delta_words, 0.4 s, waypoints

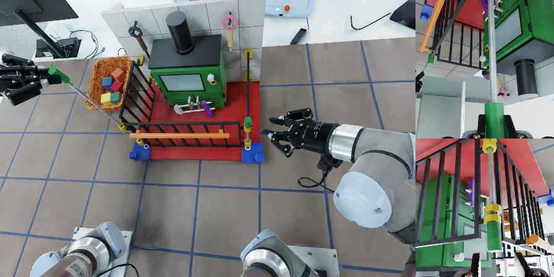R 81 569 264, -71 50 49, -56 1 -83, 36. L -415 351 328, 78 49 39, -44 -1 90, 20. Camera 895, -15 91 38, 99 16 0

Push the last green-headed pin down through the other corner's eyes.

R right 0 open 1 L down 13 tipaway 0 close 20
